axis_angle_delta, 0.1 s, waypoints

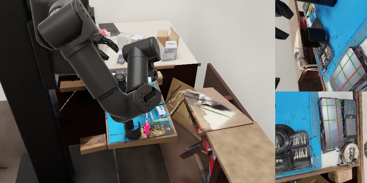R 289 103 119, 2 57 -82, 100 -4 0, 88. L 160 274 176, 69 -52 -50, 60 80 0, 90. Camera 102 -937 836, 12 79 -60, 99 -15 0

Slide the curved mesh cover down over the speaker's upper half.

right position: 0.3 0.9 -2.2; rotation: -0.33 0.15 -0.93 0.1; gripper: 8.8
left position: 0.0 0.0 0.0; rotation: 0.17 0.55 0.82 0.4; gripper: 9.0
